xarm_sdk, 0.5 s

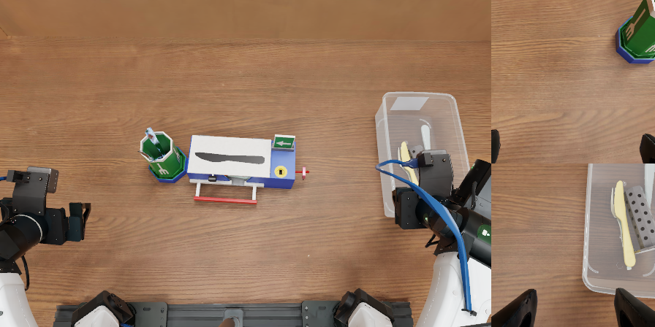R 227 -343 212, 50 -3 -87, 4 -100 6, 52. L 211 325 211, 57 -5 -82, -9 -100 0, 93. Camera 53 -32 861, 35 1 -94, -1 -100 -1
right.set_servo_cartesian([227.1, -342.8, 212.5, 175.8, -29.5, 4.5])
right.set_gripper_position(476)
left.set_servo_cartesian([211.0, 324.7, 211.2, 179.9, -35.0, -5.3])
left.set_gripper_position(848)

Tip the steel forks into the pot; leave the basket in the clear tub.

right.set_servo_cartesian([212.1, -320.9, 213.5, 179.6, -33.7, 5.0])
right.set_gripper_position(483)
left.set_gripper_position(846)
